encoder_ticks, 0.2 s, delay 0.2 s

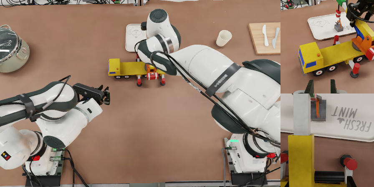R joints 86 41 -48 -101 31 135 20, 506 -60 124, 19 0 -98, 12 -99 2, 72. L joints -42 -36 -26 -171 85 158 -125, 238 187 232, 75 -30 -58, -36 -93 2, 27. Camera -86 10 1033, 35 1 -94, -1 -100 -1
3030,2514,1497,895,2397,3581,2275,72,1572,1635,1756,107,3018,3847,630,27

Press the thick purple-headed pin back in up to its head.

3039,2503,1488,895,2388,3571,2280,78,1572,1635,1756,107,3018,3847,630,26
